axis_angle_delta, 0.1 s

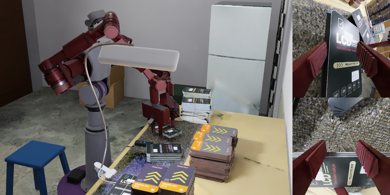R 442 -124 72, 5 9 -99, -89 45 0, 44. L 490 -34 91, 26 -76 -60, -32 -65 69, 44. Camera 949 -1674 865, -32 88 -34, 94 35 0

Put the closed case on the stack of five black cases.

right position: 0.0 0.2 0.2; rotation: 0.90 -0.36 0.25 1.5; gripper: 4.4
left position: -0.1 -0.1 0.2; rotation: -0.85 0.39 -0.35 1.4; gripper: 4.4
